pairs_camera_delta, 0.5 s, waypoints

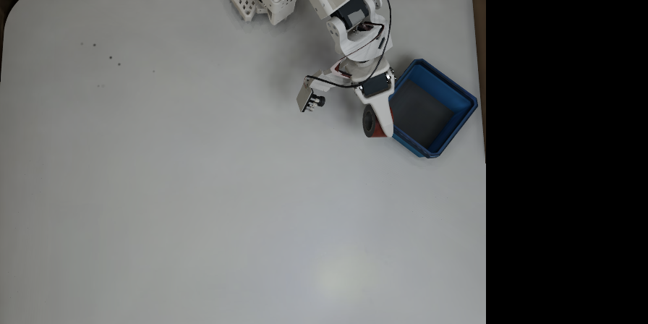R 185 -64 640, 39 64 67, -11 -68 72, 43. Camera 713, -1 -18 -98

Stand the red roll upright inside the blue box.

position x=+55 y=-20 z=+3 rotation rx=+21.3 ry=+15.0 rz=+18.7 grip=-43
